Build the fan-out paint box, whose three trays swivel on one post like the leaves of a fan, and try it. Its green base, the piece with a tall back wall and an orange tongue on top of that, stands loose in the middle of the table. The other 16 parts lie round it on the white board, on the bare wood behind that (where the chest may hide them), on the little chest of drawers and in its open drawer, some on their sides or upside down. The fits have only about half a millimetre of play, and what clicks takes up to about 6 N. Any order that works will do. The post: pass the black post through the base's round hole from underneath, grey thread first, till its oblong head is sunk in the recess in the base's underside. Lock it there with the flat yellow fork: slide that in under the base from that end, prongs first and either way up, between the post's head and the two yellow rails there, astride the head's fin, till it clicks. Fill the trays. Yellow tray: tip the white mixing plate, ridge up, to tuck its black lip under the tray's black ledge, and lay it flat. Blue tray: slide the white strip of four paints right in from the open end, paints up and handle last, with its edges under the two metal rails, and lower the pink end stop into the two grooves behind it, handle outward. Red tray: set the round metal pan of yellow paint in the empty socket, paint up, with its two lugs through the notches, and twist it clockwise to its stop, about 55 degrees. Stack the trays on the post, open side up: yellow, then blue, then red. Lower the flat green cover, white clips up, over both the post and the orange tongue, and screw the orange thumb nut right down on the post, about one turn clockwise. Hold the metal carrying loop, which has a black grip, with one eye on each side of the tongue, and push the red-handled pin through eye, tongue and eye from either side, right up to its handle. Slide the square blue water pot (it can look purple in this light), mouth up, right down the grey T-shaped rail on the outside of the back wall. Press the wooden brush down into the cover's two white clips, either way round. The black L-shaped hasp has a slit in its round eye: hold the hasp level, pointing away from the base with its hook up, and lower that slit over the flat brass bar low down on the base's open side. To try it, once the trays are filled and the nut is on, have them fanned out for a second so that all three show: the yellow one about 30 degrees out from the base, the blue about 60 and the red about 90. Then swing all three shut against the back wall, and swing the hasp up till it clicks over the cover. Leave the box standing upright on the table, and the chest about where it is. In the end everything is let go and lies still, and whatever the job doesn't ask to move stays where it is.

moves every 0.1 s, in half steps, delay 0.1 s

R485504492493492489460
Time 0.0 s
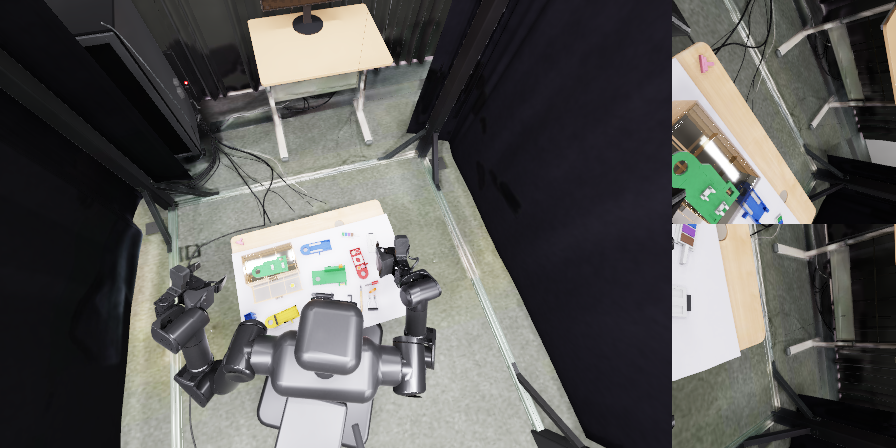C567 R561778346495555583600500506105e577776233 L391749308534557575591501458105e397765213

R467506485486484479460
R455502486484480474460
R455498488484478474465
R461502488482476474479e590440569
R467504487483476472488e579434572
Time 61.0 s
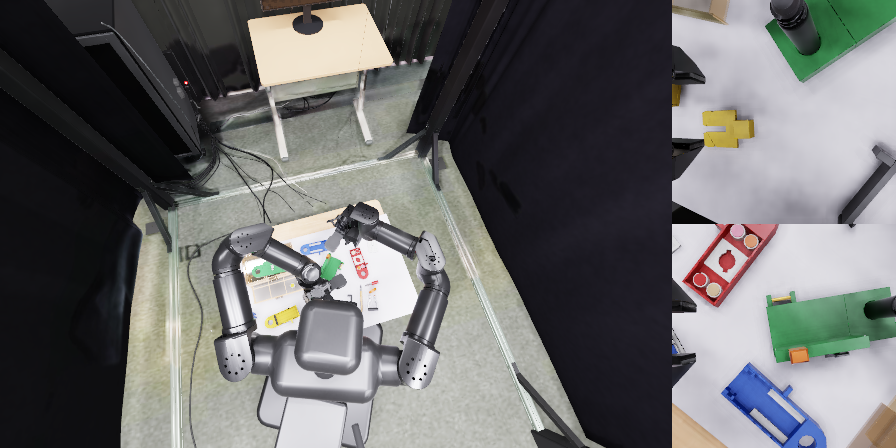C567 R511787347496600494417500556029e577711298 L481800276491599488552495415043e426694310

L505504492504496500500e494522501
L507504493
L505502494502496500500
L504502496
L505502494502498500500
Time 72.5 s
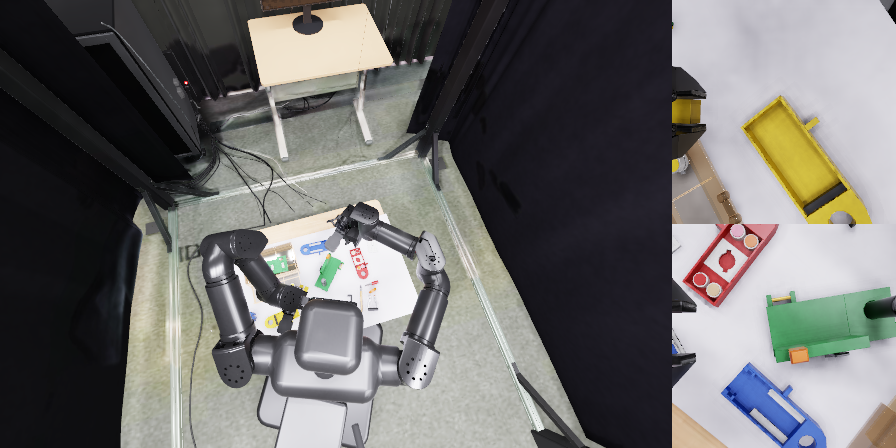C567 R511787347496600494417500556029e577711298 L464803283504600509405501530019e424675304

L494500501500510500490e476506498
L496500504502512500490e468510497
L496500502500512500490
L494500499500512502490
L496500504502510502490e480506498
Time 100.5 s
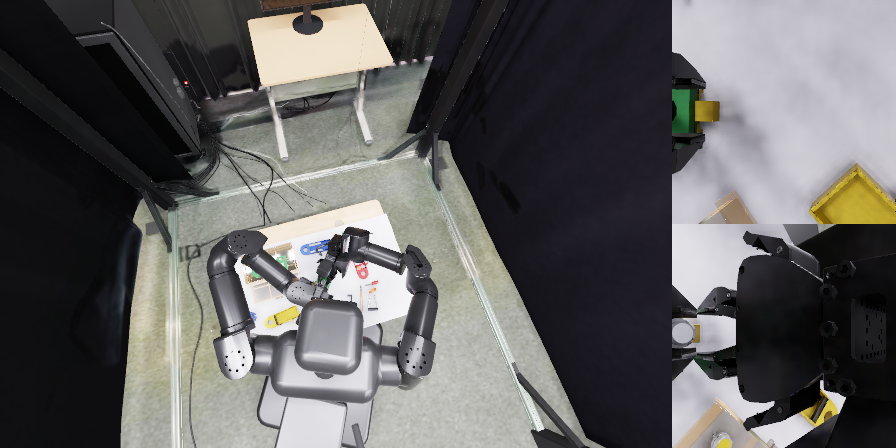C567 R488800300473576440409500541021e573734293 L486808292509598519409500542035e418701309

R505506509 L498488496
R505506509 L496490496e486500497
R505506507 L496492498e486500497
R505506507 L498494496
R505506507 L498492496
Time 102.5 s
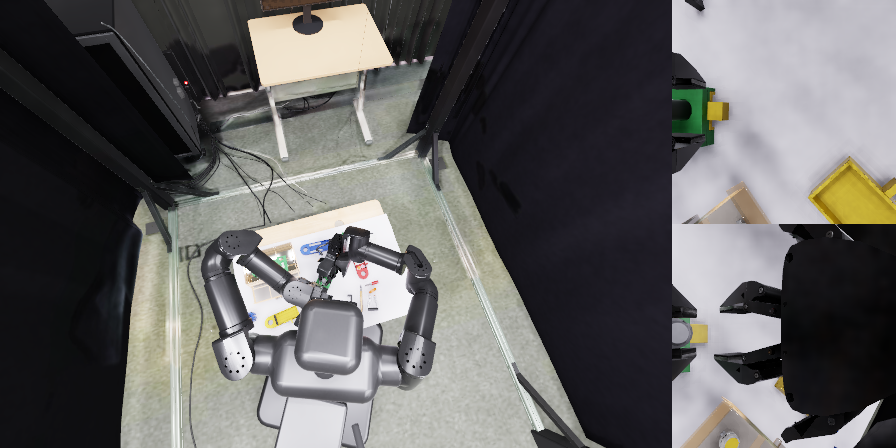C567 R489800301473577442409500542021e574734293 L485802291509598519409500542035e415699308

hold
hold
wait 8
L489500493500504500540
L479500486498510500540
L473500483498512500529
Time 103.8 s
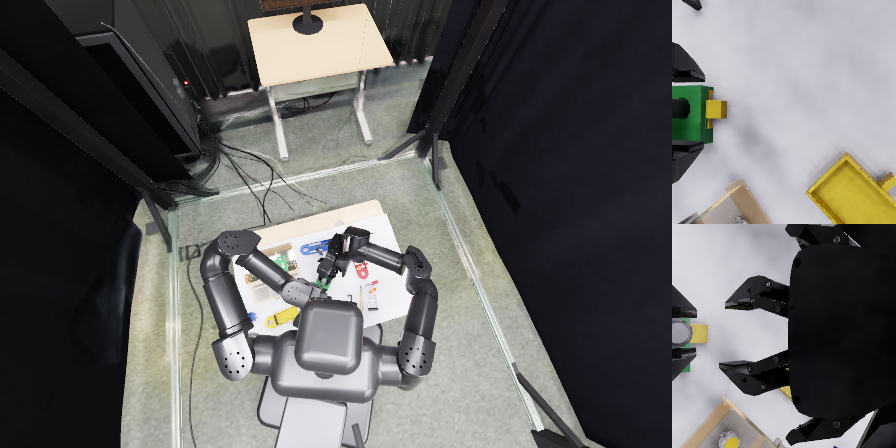C567 R489800301473577442409500542021e574735293 L483802290510598518411501546065e413698307

L475500488500510500511
L473502485500510500500
L473502483500510500500
L483500488500506500500
L483500488500508500500e477502490
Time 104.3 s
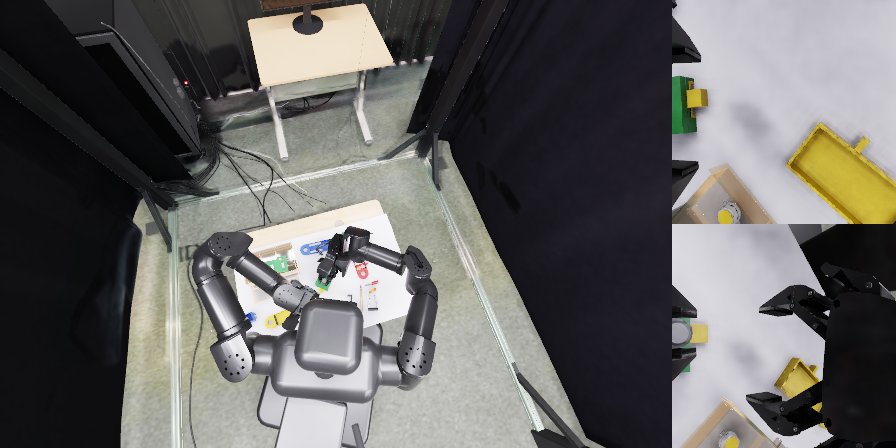C567 R489800301473577442409500542021e574735293 L477802286511598518415500553075e408695305

L479500488500510500500e471502487
L473502483498510500500
L475502484498510500500
L473500485500510500500
L473500485500512500500
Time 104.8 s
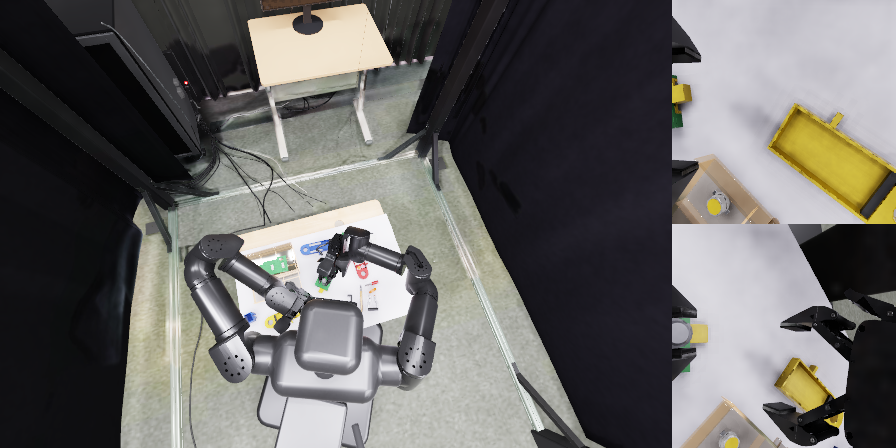C567 R489800301473577442409500542021e574735293 L472802283514598516421501561075e402695301

L483502488500506500500
R507502495498496500490 L483502490500506500500e475506486
R511502493498490500490 L479500486500510500500e468504481
R513502493500488500490 L473500483500510500500
R513500495500488500490 L475500484500510498500
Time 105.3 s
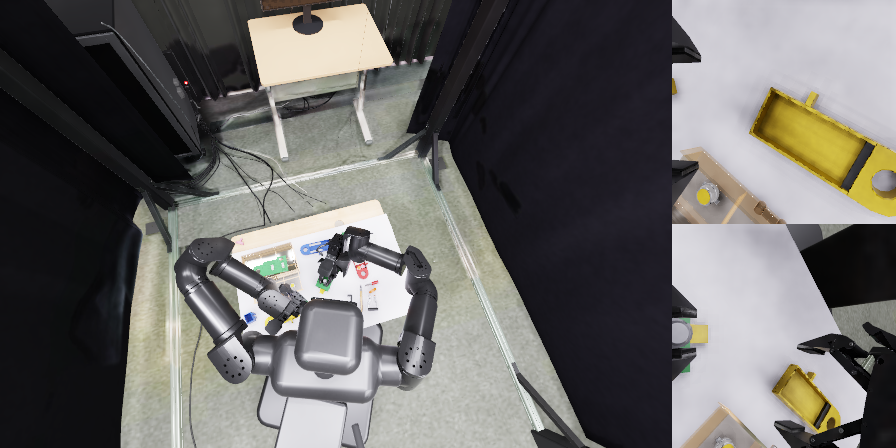C567 R490800300476576440407499537021e573735293 L466802280515598516426501567075e396694297

R515500495500486498490 L473502483500510500500
R512502497500488498490 L473502483500510500500
R508502499500492500490 L483500488498506500500
R510500501500492500490 L483500488498506500500
R512500499500490498490 L479500488500510500500e463510468
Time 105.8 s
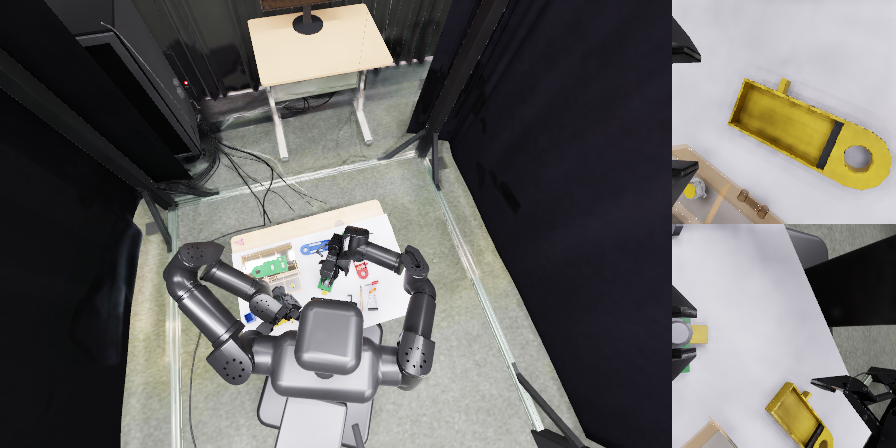C567 R493800299481576438404500528021e571735293 L461802277517598514432501573075e389693292

R514502499500488498490 L473500483500510500500e454516459
R514500499500488500490 L477500486500510498500
R514500499500488500490 L475500486500510498500
R512500499500488498490e489486509 L473500485500510500500
R508500499500492498490e491482509 L483500488500506500500e464524460
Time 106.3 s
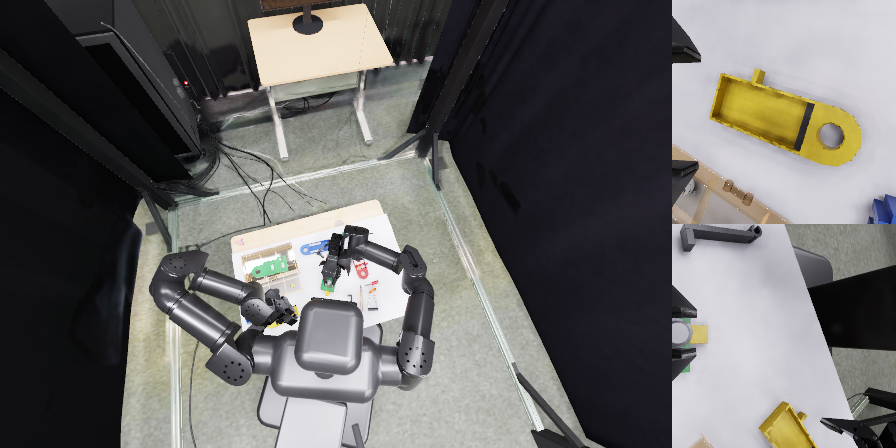C567 R496800299488576436402500518021e570735294 L454802273519597513439501579075e380695282

R510502501502492498490 L485500489500506500500e457534450
R512500503502490500490 L483500488502510498500
R514500503500488498490 L477500488502512498500
R514500503500488498490 L475500486500510500500
R512500503500488500490e485484509 L475500486500508500500e455558403
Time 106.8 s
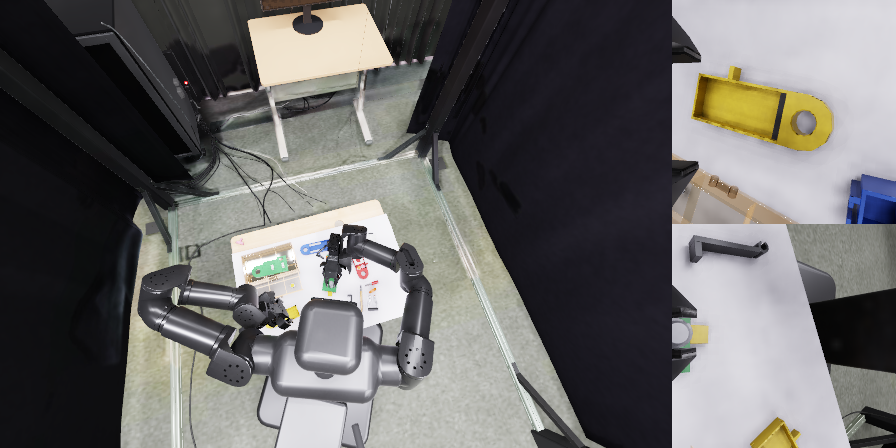C567 R498800299494576435400500509021e567733295 L449802270520597512446501584075e371702268

R512500501500488500490e485482511 L475500484500510498500e452594371
R512502503502492498490 L488498495502506498500
R512500505502492498490 L492498495502506498500
R512500505502490498490 L483500490500508498500e494592393
R510500505500490498490 L487498493502506496500e500572394
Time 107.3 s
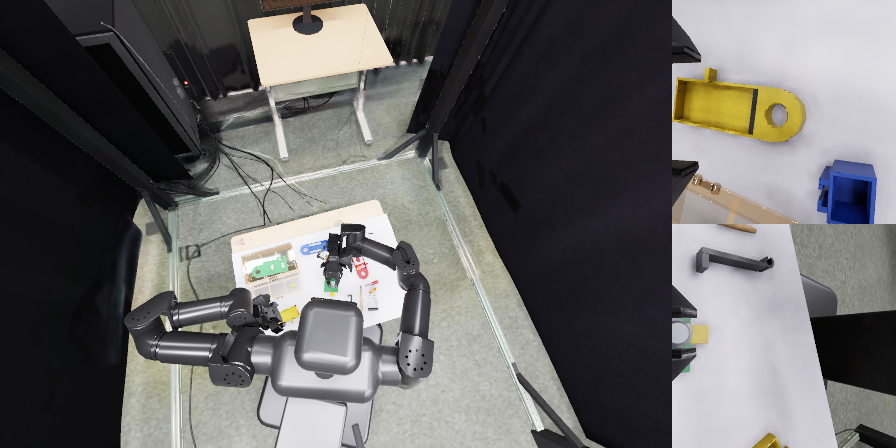C567 R500800298499576435400499501021e565731297 L445802266523597509454502589075e365715247

R510500505500492498490e485484509 L476498496504504500500
R508500505500494500490e487480509 L482498494
R510500505502494498490 L489498493500504500500e499486466
R510500505502494498490 L489498493500506500500e491456489
R508500505502494498490 L489498493
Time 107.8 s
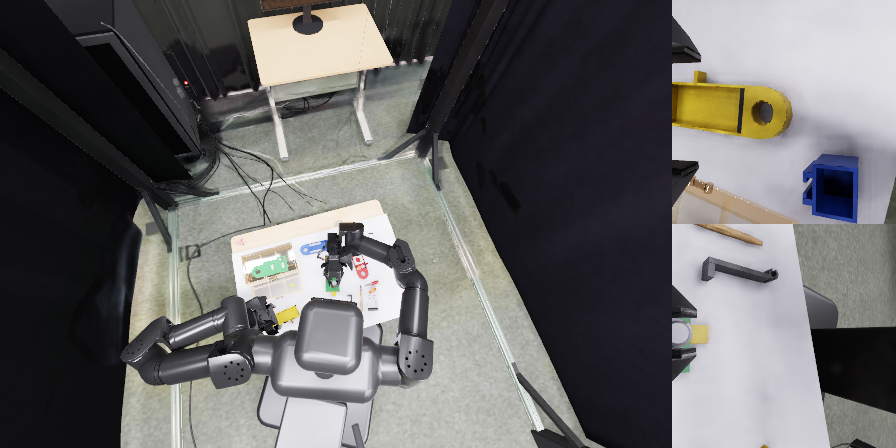C567 R501800299503576435400499495021e562730298 L441802265523597510457500590075e365721232

R508500505 L489500491500504500500
R508500505500496498490 L491500493500506498500e492434517
R508500505500494498490e487486507 L491500491e494434520
R506500505e487484507 L491500493
R506500505502496500490 L493500493500504500500
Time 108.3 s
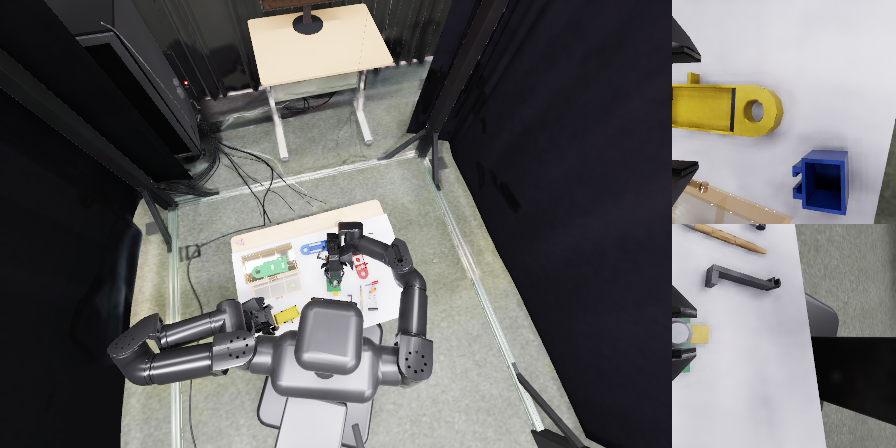C567 R502800299506576435400500491021e560729298 L438802263524597510459501591075e363708233

R504500504 L496500496
R506500505502496498490
R508500505500494498490
R509500507500492498490
R506500505e487490505
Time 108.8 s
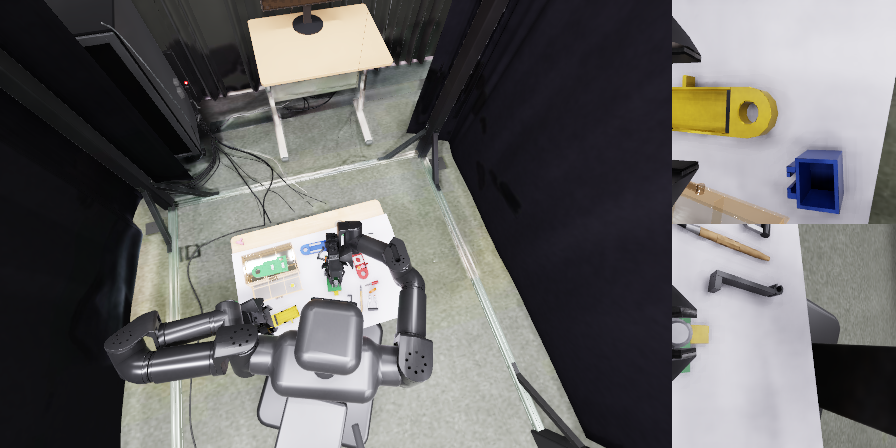C567 R503800300509576436401500487021e559728299 L438802263524597509460501592075e363704235

R506500503500494500490e489488505
R508500505502494500490 Le499492508
R508500505502494498490 Le501492508
R510500505502494498490
R509500507502492498490
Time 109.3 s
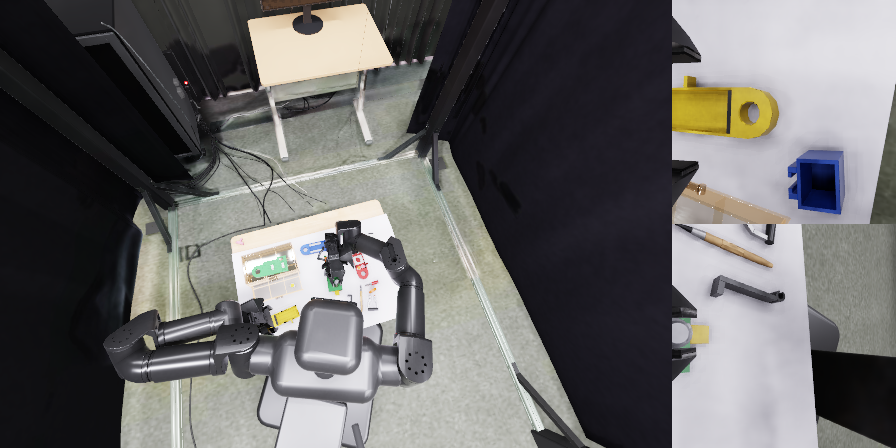C567 R504800300511576436402499482021e556727299 L438802263524597509461501592075e363703235

R509500507500492498490
R506500505
R504500502500496500490e488490503
R504500502e487486505
R504500502
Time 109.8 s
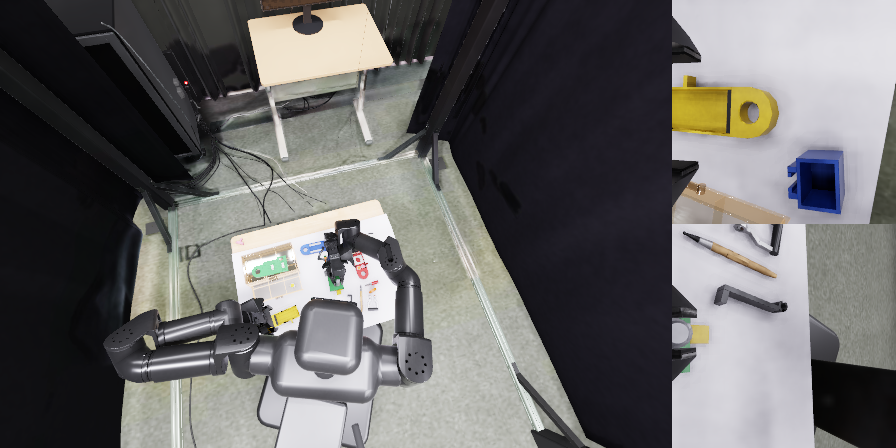C567 R505800300514576437403500478021e554727299 L438802263524597510461501592075e363703236

R504500502
R504500502
R504500502
R504500502
R504500502
R504500502
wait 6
R504500502500498500518
R504500502500498500518
R500500502500500500515
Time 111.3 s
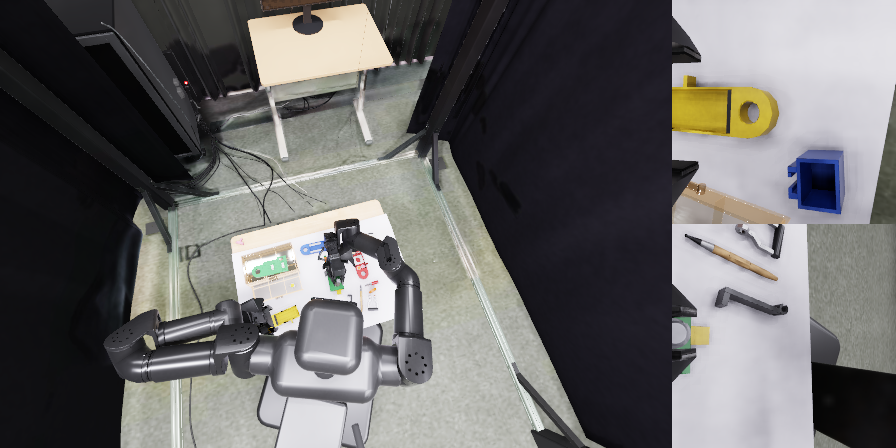C567 R506801301515576437403500477033e554726299 L438802263524597510461501592075e363703236

R496498500500500500505
hold
hold
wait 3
R494480516
R493464529
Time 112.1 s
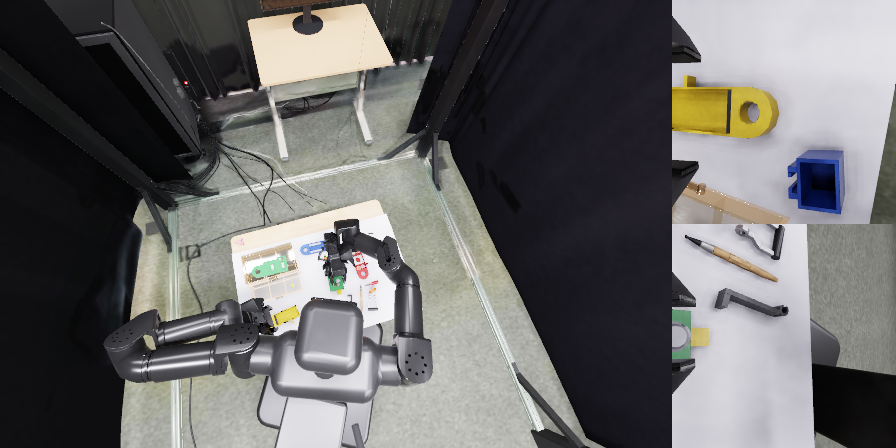C567 R506800301516576436403501476038e553725300 L438802263524597510461501592075e363703236

R492438543
R494418546504502502500
R515450554514504503500e509452511
R538492560522504502500
R554512562522504498500
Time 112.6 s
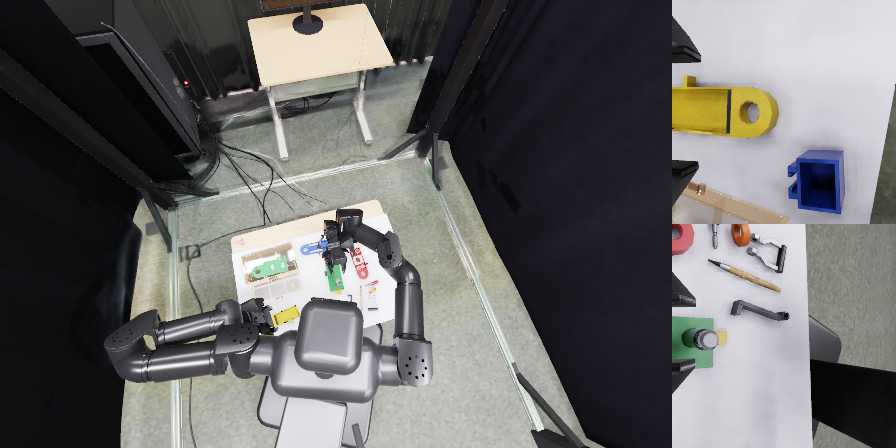C567 R508789313514581442403501478038e554719301 L438802263524597510461501592075e363703236

R549514557522506502500
R547516557522506504500
R549512557522506504500
R547514557522506504500
R547514557522506504500
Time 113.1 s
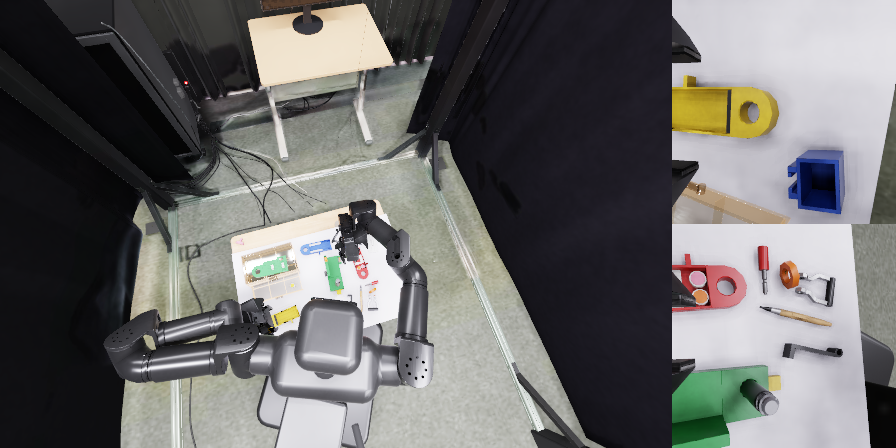C567 R521793327511591459402503482038e559717301 L438802263524597510461501592075e363703236

R545514555520506504500
R547514553520506504500
R545516553520506504500
R545516555520506506500
R543516552520508506500
